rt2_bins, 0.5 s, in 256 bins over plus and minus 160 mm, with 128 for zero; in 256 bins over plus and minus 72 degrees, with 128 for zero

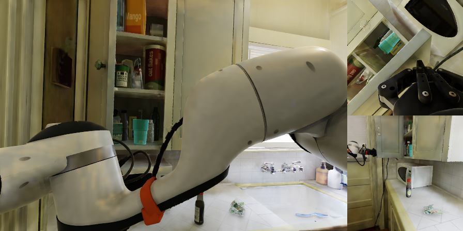R 657 431 386, 85 -49 -16, 25 66 -71, 1. Camera 89 516 529, 84 -55 0, -54 -84 5

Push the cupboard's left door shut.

0 138 80 126 141 130 122 255
